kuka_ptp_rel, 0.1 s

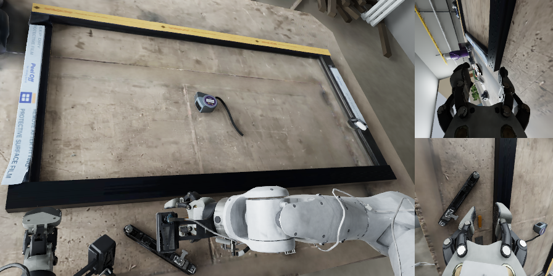R joints -23 -51 6 -127 -47 -5 66, 316 14 95, 31 46 -83, 94 0 34, 40. L joints 77 -13 -21 -138 128 18 -62, 326 266 99, 91 -1 -41, -41 -1 -91, 59. Camera 147 196 731, 47 -39 -79, -20 -92 33

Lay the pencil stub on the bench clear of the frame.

END
